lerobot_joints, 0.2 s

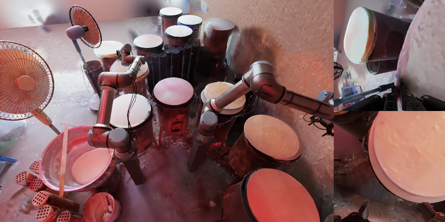R joints -30 -62 72 -100 -90 -40, -229 -964 962, 0 0 -100, 99 17 0, 87. L joints 74 -25 36 -136 -56 -128, 1021 299 911, 62 40 -67, -57 -36 -74, 9. Camera -548 115 1823, 62 -14 -77, -22 -98 0
{"right_j1.pos": -29.8, "right_j2.pos": -61.8, "right_j3.pos": 71.9, "right_j4.pos": -99.9, "right_j5.pos": -90.4, "right_j6.pos": -39.7, "right_grip.pos": 99, "left_j1.pos": 73.7, "left_j2.pos": -25.3, "left_j3.pos": 35.5, "left_j4.pos": -136.1, "left_j5.pos": -55.9, "left_j6.pos": -127.6, "left_grip.pos": 10}

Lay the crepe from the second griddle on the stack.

{"right_j1.pos": -29.8, "right_j2.pos": -61.8, "right_j3.pos": 71.9, "right_j4.pos": -99.9, "right_j5.pos": -90.4, "right_j6.pos": -39.7, "right_grip.pos": 100, "left_j1.pos": 74.1, "left_j2.pos": -24.1, "left_j3.pos": 34.9, "left_j4.pos": -137.1, "left_j5.pos": -55.9, "left_j6.pos": -127.0, "left_grip.pos": 0}
